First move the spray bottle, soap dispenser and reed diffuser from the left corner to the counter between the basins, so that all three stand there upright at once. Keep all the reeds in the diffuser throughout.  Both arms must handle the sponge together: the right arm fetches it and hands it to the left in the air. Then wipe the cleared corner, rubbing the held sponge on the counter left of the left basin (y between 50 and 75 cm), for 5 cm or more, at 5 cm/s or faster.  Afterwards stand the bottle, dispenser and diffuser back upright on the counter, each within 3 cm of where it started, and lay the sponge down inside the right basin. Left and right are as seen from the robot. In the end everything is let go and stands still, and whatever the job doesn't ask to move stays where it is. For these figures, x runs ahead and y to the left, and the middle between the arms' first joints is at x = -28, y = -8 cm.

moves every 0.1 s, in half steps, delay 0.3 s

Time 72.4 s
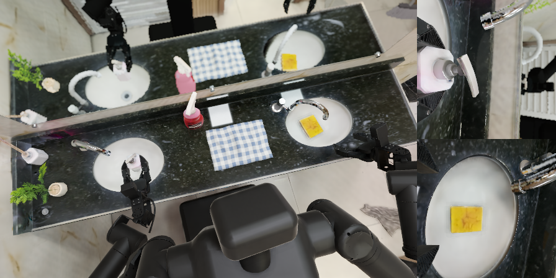C577 R644736301475583550589500545097e640669189 L417736281467533588593499536059e411670160

L354504483498464501490e514522493
L353500504500464502490e508536510
L354496516502466500490
L357492529501468502490
L360494536501468502490
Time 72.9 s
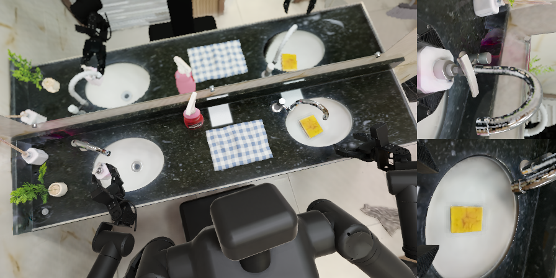C577 R644736301475583550589500545097e640669189 L382738272441535572577500563059e414670157

L384496536501474502490
L408500531501480502490
L444508519500488500490
L467514510500494500490
L464526504e508526516
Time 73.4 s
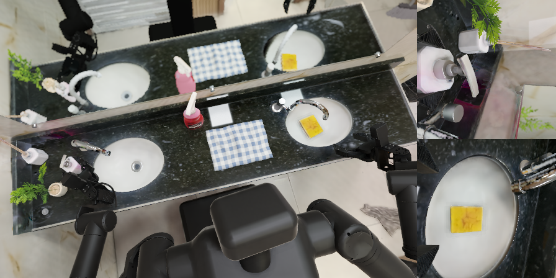C577 R644736301475583550589500545097e640669189 L349738279423534554558500582059e410679168

L453534499
L454528487
L461518482
L476516482
L485516484
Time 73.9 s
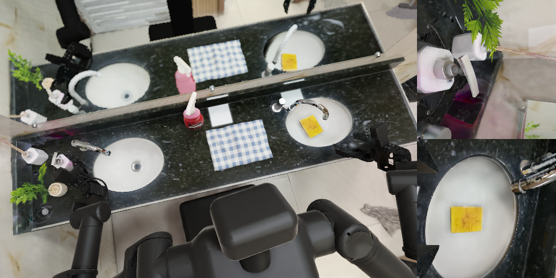C577 R644736301475583550589500545097e640669189 L338742281421534552555500584059e411684174

L494512490
L497508495
hold
hold
L501504496
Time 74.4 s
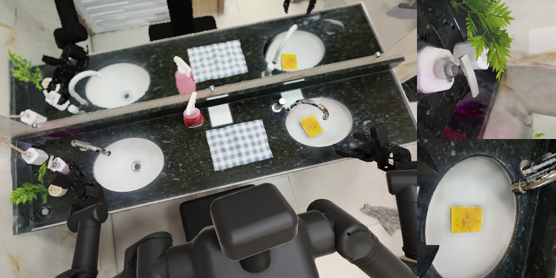C577 R644736301475583550589500545097e640669189 L334745278421534551554500584059e411685175

L501504496
L500504498
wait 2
L500502498500500500518
L500502498500500500518
L500502498498498500515
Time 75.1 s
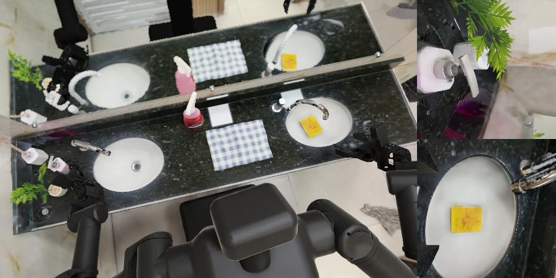C577 R644736301475583550589500545097e640669189 L334745278421534551554500584059e411685175

L500504498498498500506
L521492489
L541484475
L566474458
L583468448500502500500
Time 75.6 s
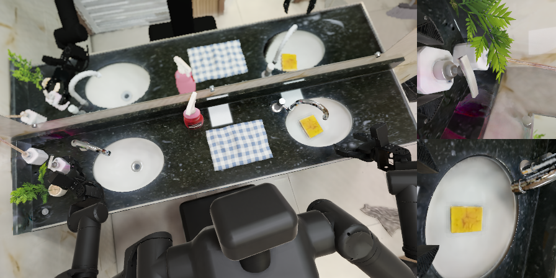C577 R644736301475583550589500545097e640669189 L334745278421534551554500584075e411685173

L602466461500512502500
L611468473500520502500
L624464491501528502500
L631464501503532503500e527466447
L635466510503536503500e525470457
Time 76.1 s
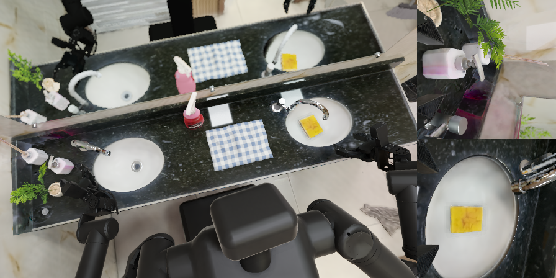C577 R644736301475583550589500545097e640669189 L354737270423532555558500581075e414677161

L634466516503538503500
L632464524503538503500
L631466528503538503500
L633466536503536503496
L632470540504532501500
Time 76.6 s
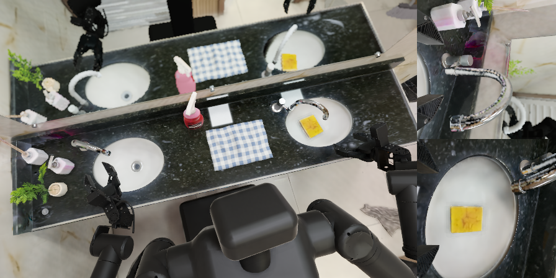C577 R644736301475583550589500545097e640669189 L388727273444527578581500559075e418668151

L631470546504530501500e487514520
L630468550502526500500e485524527
L629464554504524499500
L630462558506524499500
L628464558504522501500
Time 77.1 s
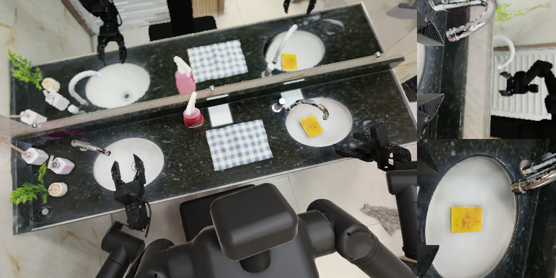C577 R644736301475583550589500545097e640669189 L421719283468523592595501532072e415667154

L629460560504522501500
L629458560506522499500
L627456562506522499500
L624458559506520499500
L618456557509520498500e557596571
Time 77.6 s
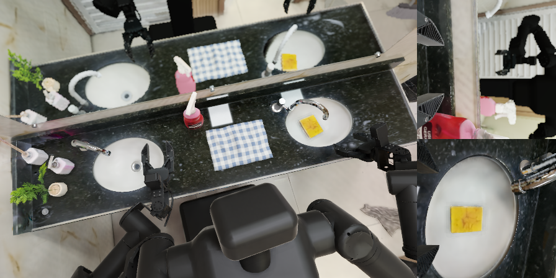C577 R644736301475583550589500545097e640669189 L453711297488521597599501513072e412680167

L592466543507516498500
L562474532504510499500
L531488516
L509494506
hold
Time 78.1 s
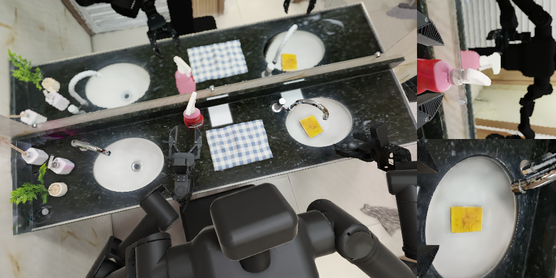C577 R644736301475583550589500545097e640669189 L481703309504517598600500496072e423701181

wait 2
L498506524
L497510547
L498510567
L500512578
L502508568
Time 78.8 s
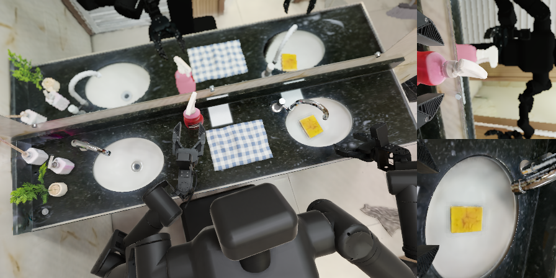C577 R644736301475583550589500545097e640669189 L483703314505517598600500495072e426705187

L502506552
L502502527500500500460
L500502508500500500460
L502500500500500500460
L502500499500500500470
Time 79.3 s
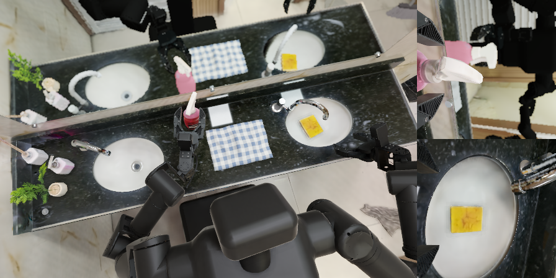C577 R644736301475583550589500545097e640669189 L483705329505517598600500495067e431710198

L500500500500500500482
L500500500500500500483
L500480500500500500483
L500460500
L500442502
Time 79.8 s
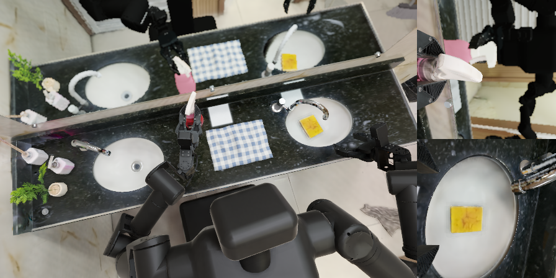C577 R644736301475583550589500545097e640669189 L483705329505517598600500495033e431710200

L497430503
L497452503e513506515
L497472503e511506505
L498488501
L498490501
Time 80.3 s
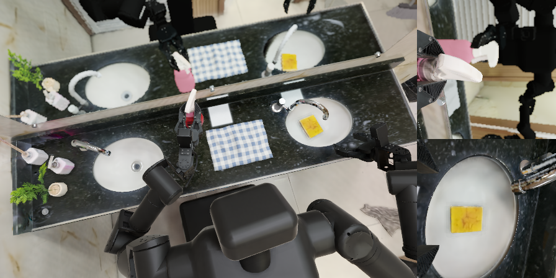C577 R644736301475583550589500545097e640669189 L484698329505519598600500495033e431710203

L500488502
L500490500
L500490500
L498494501
hold
hold
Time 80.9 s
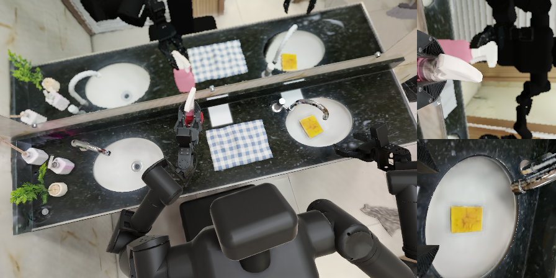C577 R644736301475583550589500545097e640669189 L484696329505518598600500495033e433711203

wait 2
L481498483
L462496468
L432498442
L412496423498496500490
L396498413498494501490
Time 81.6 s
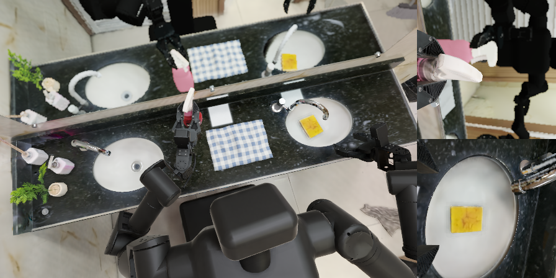C577 R644736301475583550589500545097e640669189 L481695327505517598600500495033e430709199

L395500409
L390502410497494503490
L388504409495490503490
L383500412495486503490
L379498415496482501490
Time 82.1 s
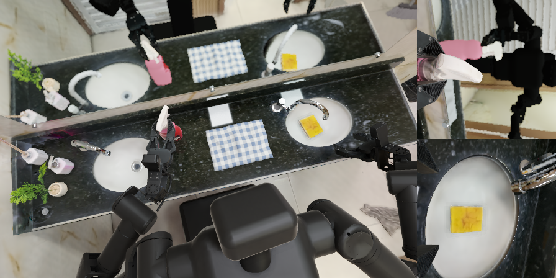C577 R644736301475583550589500545097e640669189 L458692308503515599600499497033e418690171

L375490422496476501490
L374486426498472501490e573438427
L375478431500470502490e562446447
L372484434498468501490
L370478442498466501490
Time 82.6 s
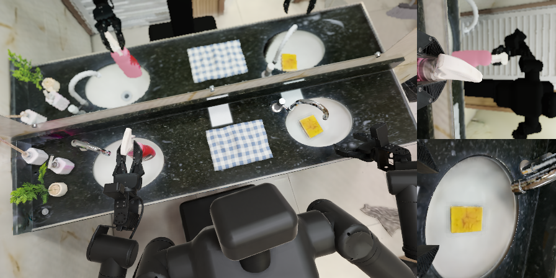C577 R644736301475583550589500545097e640669189 L429689288489517598599499511033e432671141

L369472448498464501490
L366468466498464501490
L363462479500464502490
L367452505501468502490
L371450522500470502490
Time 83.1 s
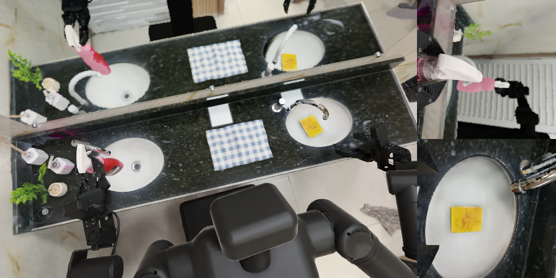C577 R644736301475583550589500545097e640669189 L397683274461518590592499540033e441663134

L380446547500474502490
L384444563501478502490
L391448575501480502490
L393454577500480502490
L406482576500482502490
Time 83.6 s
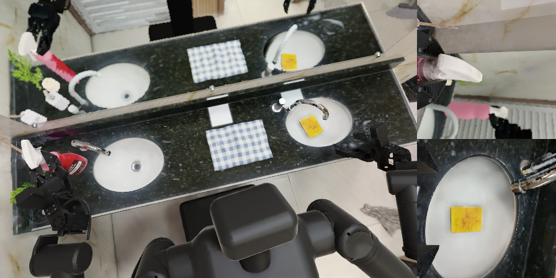C577 R644736301475583550589500545097e640669189 L364672278438519576577499563033e422664146

L413508571500484502490
L442558554498490500490
L464586537498494500490
L483612519
L492614508
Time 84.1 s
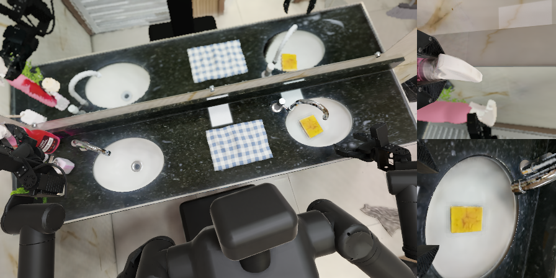C577 R644736301475583550589500545097e640669189 L341667296427517566567499575033e402658169

L496612501
L499608498
L499586498
L500568498
L498550500
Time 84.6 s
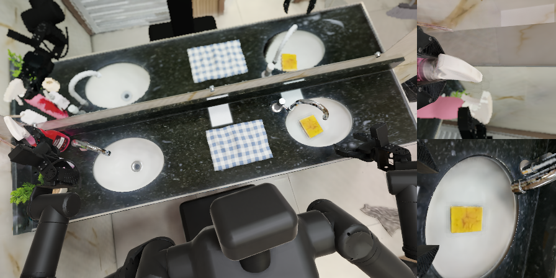C577 R644736301475583550589500545097e640669189 L337691300425517564565499576033e398656179

L498544500
L497526497
L499512498
L496502499
hold
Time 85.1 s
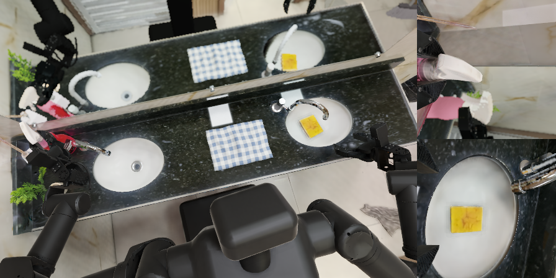C577 R644736301475583550589500545097e640669189 L337705300425518564565499576033e395654187

hold
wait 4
L500502500500498500536
L500502498500498500536
L500504498500500500529
L501508496498500500512
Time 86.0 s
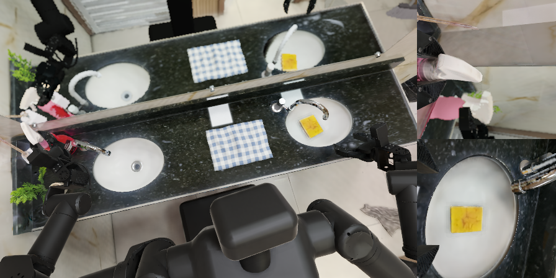C577 R644736301475583550589500545097e640669189 L337705300425517564565500576035e395654187

L514502485
L527496474
L545486459
L555478450
L555474441
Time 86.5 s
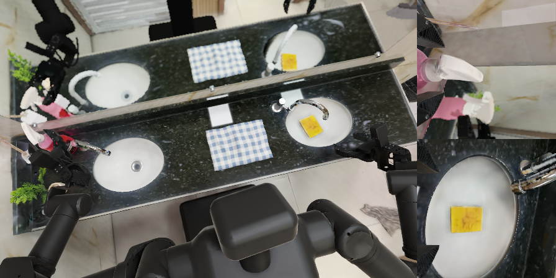C577 R644736301475583550589500545097e640669189 L339706299425518564565501576067e396654185

L553468443
L540472454
L531478466
L517488481
L506496493
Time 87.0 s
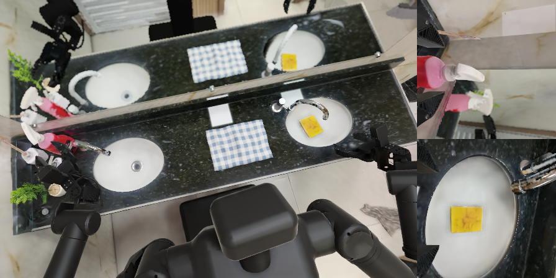C577 R644736301475583550589500545097e640669189 L352700286425518564565500576067e403659166

hold
hold
hold
hold
hold
